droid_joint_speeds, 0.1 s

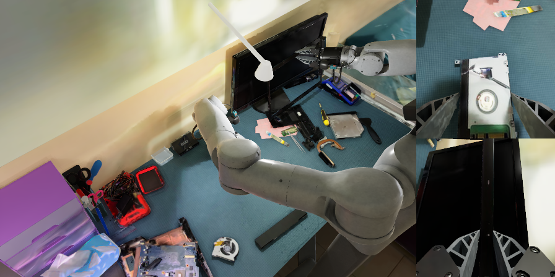R joints 11 -20 -34 -99 5 -5 -12, 575 -212 284, 83 51 -22, 24 3 97, 16. L joints 16 -63 9 -49 -32 12 -59, 525 118 40, 2 -41 -91, -100 -6 0, 69. Camera -87 632 1063, 52 -35 -78, -56 -83 0

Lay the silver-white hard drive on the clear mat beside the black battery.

[0.00, 0.00, 0.00, 0.00, 0.00, 0.00, 0.00, 1.00, 0.00, 0.04, 0.00, -0.07, 0.00, 0.02, 0.01, 0.64]
